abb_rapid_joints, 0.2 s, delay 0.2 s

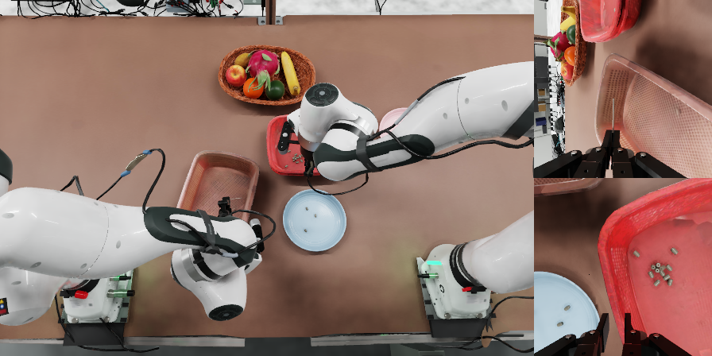R joints 19 15 34 -130 -8 139 -17, 296 -110 97, -8 -2 -100, 97 -24 -7, 21. L joints -78 6 -15 -146 67 115 -61, 179 139 137, 82 8 -57, -57 -6 -82, 4. Camera -89 23 1049, 35 0 -94, -1 -100 0
T_ROB_R: MoveAbsJ [18.9,15.2,34.2,-130.3,-8.0,138.6,-17.2], vmax, fine, tool0;
T_ROB_R: g_MoveTo 21.2;
T_ROB_L: MoveAbsJ [-77.7,5.9,-14.7,-146.4,66.8,114.8,-61.2], vmax, fine, tool0;
T_ROB_L: g_MoveTo 4.3;

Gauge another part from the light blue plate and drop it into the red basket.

T_ROB_R: MoveAbsJ [24.5,9.9,35.7,-139.6,-5.2,145.4,4.1], vmax, fine, tool0;
T_ROB_L: g_MoveTo 0.0;
